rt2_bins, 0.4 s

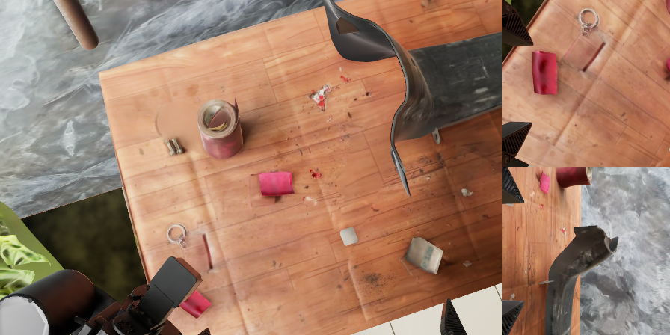R 271 -332 158, 93 27 -26, 28 -96 1, 103. L 230 102 61, 22 -25 -94, -65 -76 5, 88. Camera 208 -6 944, 29 0 -96, -1 -100 0

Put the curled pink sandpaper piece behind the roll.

0 128 128 128 128 128 128 0 136 123 118 140 139 130 51
